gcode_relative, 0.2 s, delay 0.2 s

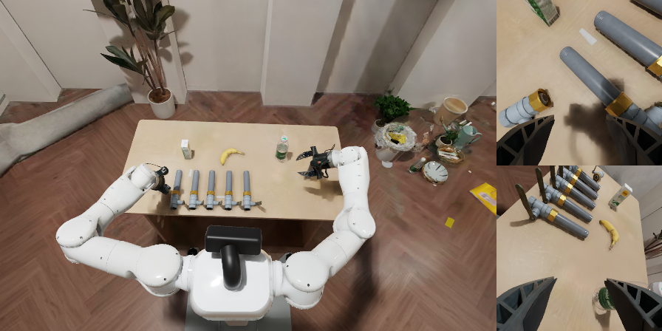R 548 -259 192, 15 74 -66, 83 27 49, 53. L 462 386 94, 40 -7 -91, -63 -75 -22, 55. Camera -153 -35 1273, 54 1 -84, 6 -100 2

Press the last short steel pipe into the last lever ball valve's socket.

T1 G91 G1 X5.8 Y-9.6 Z-1.4 A-7.9 B-0.6 C2.5 S52.3
T2 G91 G1 X8.8 Y11.2 Z0.4 A2.1 B-1.1 C-7.8 S55.8
